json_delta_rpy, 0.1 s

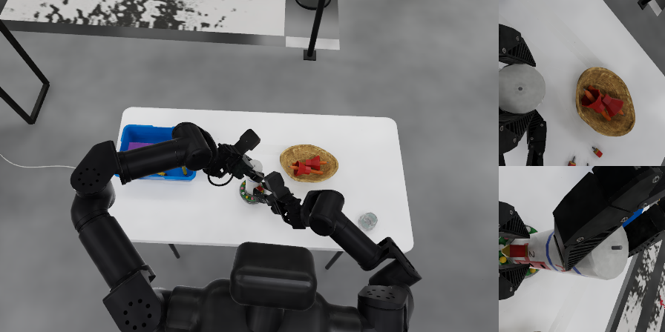R 451 21 142, 53 46 -71, 65 -76 -1, 33. L 487 48 229, 33 -37 -87, -75 -66 -1, 56. Camera -26 35 1298, 44 3 -90, 9 -100 1

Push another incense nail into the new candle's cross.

{"right": {"position": {"x": -0.8, "y": -1.1, "z": 0.2}, "grip": 0.32}, "left": {"grip": 0.40}}
